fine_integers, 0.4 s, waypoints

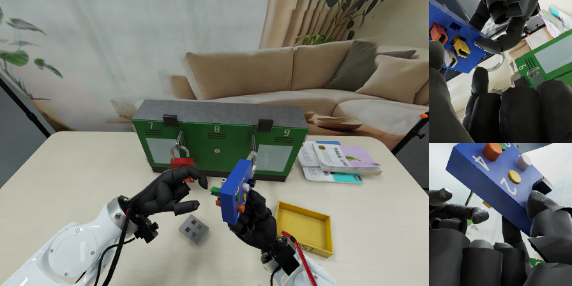R 366 -67 275, 40 3 91, -40 -89 21, 21, tips -4 -137 189, -4 -166 188, -20 -127 109, -5 -129 101, 11 -124 92. L 356 20 274, -30 -92 27, 92 -36 -18, 33, tips -27 114 191, -28 157 186, -34 122 110, -15 126 105, -3 128 97. Camera 161 -12 613, 71 1 -70, 0 -100 -1
36634,-6653,27528,5458,1699,26302,2117,-362,-13724,18869,-352,-16570,18838,-1976,-12691,10922,-489,-12893,10099,1104,-12432,9225,35599,1980,27412,11490,10132,-17350,3288,-2677,11413,19111,-2808,15689,18602,-3352,12230,10987,-1475,12601,10451,-282,12813,9707

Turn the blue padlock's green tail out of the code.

36622,-6646,27523,5454,1707,26305,0,-405,-13762,18879,-355,-16576,18841,-1976,-12691,10922,-489,-12893,10099,1104,-12432,9225,35348,2078,31003,8527,8927,-18574,2622,-2435,11735,19009,-2653,15484,18476,-3355,12231,10984,-1478,12602,10446,-283,12813,9707
